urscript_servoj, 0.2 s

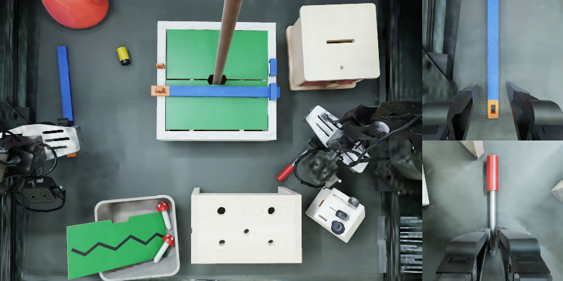R joints -16 -11 63 34 31 -89, 2 -240 14, -23 25 -94, 71 70 2, 7. L joints -8 -22 61 19 55 64, 47 303 50, 27 3 -96, 11 -99 0, 37. Camera -2 3 701, 3 -3 -100, 0 -100 3
servoj([-0.2845, -0.1980, 1.0950, 0.5998, 0.5336, -1.5496]) # right
rq_move(228) # right
servoj([-0.1421, -0.3794, 1.0673, 0.3268, 0.9613, 1.1161]) # left
rq_move(105) # left

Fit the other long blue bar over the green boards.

rq_move(255) # right
servoj([-0.1293, -0.3562, 1.0758, 0.3307, 0.9310, 1.1152]) # left
rq_move(101) # left
